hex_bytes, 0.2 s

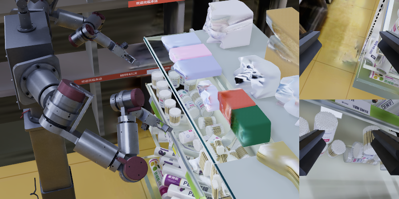R 63 1178 1364, 52 72 47, -67 0 74, 58. L -78 1171 1867, 58 71 40, 56 1 -83, 70. Camera 1283, 0 61 80, 100 0 0

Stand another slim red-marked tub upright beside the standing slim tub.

done
